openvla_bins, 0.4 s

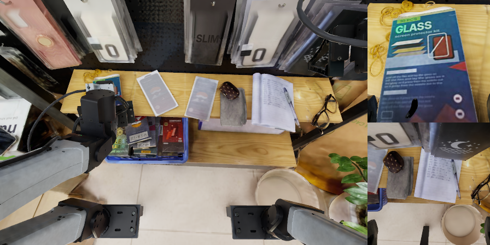R 276 -103 312, -1 -7 100, 100 -1 1, 98. L -235 -50 570, -27 -44 86, 96 -14 23, 98. Camera 1000, 0 -40 -92

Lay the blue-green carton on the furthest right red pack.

128 128 128 128 128 128 255 128 129 132 127 126 127 255
